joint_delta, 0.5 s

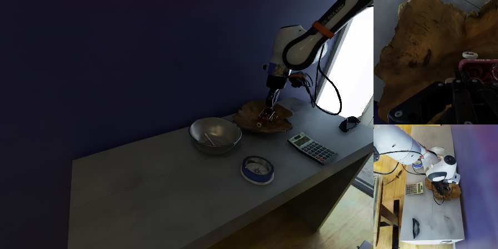R joints -2 36 7 -113 -8 148 -10, 596 63 58, -2 0 -100, -36 93 1, 4. Camera 162 782 458, 72 -44 -53, -53 -85 -1

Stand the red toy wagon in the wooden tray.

R510511490507497517509496
